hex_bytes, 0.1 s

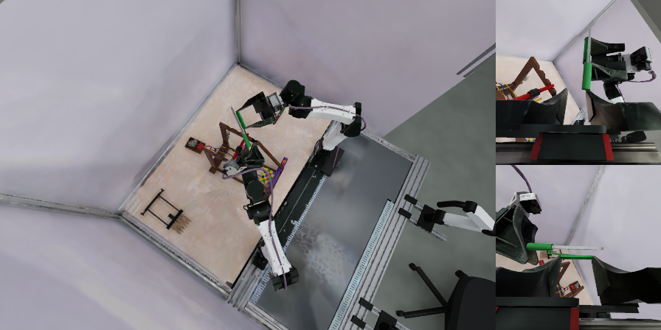R -11 796 413, -80 -23 -55, -42 -43 80, 64. L 11 854 321, -22 -10 97, 67 -74 7, 37. Camera 1298, 1 96 28, 100 -1 0

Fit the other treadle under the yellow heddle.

7FB7E87FE81F7FB80866D81B8168077F68137FA95B
